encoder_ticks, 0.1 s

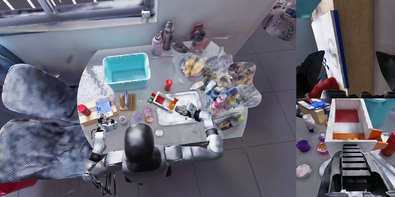R joints 2 -88 9 4 73 -19 60, 261 -215 167, 48 81 -35, 86 -52 -1, 22. L joints 12 52 3 -37 43 24 -35, 269 244 71, 81 0 -59, -59 0 -81, 79. Camera -21 -20 1068, 37 -2 -93, -8 -100 -1
2066,1049,2151,2098,2878,1833,2733,22,2180,2643,2082,1628,2537,2318,1646,79

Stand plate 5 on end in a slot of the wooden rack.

2066,1049,2151,2098,2878,1833,2733,0,2230,2656,2146,1649,2484,2223,1701,78
